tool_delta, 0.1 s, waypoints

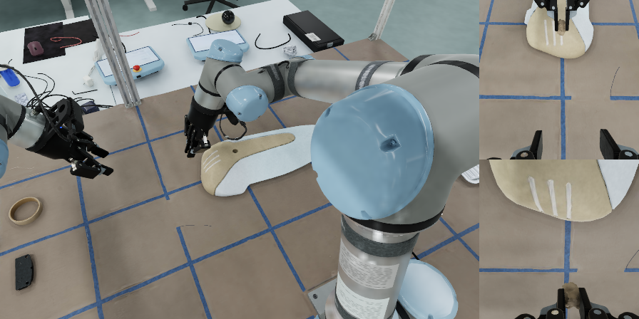R -136 672 554, -34 93 -16, 42 -1 -91, 17. L -326 603 461, 48 85 21, 42 -1 -91, 59. Camera 828, 0 79 62, 100 0 0

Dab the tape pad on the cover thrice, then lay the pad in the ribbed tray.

R582502499500534500483 L462509462500483500520
